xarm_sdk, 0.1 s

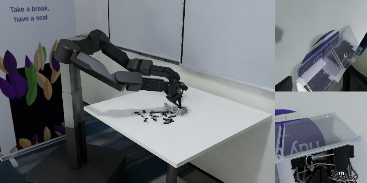R 641 98 54, 44 30 -85, 70 -70 11, 1. L 598 263 58, 40 -72 -56, 62 -24 75, 60. Camera 987 -1670 802, -32 88 -34, 94 34 0
right.set_servo_cartesian([640.5, 98.3, 54.3, 172.5, -31.4, 49.0])
right.set_gripper_position(10)
left.set_servo_cartesian([598.3, 263.4, 57.9, 126.8, 20.4, 43.7])
left.set_gripper_position(511)

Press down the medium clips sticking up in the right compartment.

right.set_servo_cartesian([632.8, 97.2, 51.8, 172.1, -28.9, 49.8])
left.set_servo_cartesian([598.3, 263.6, 57.9, 126.9, 20.4, 43.8])
left.set_gripper_position(514)
